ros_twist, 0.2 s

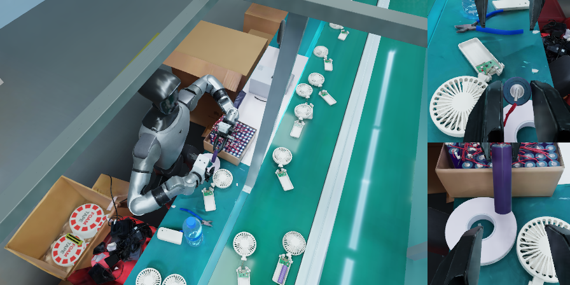R 175 -10 151, 3 85 -53, 100 -6 -3, 42. L 171 74 151, -2 -92 -38, -100 1 3, 18. Camera 433 -469 1128, -25 49 -84, 89 45 0

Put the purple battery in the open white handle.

right_twist: {linear: {x: 0.001, y: 0.016, z: -0.001}, angular: {x: -0.01, y: 0.01, z: 0.07}}
right_gripper: {position: 0.042}
left_twist: {linear: {x: 0.005, y: -0.011, z: -0.002}, angular: {x: 0.00, y: 0.01, z: 0.01}}
left_gripper: {position: 0.000}
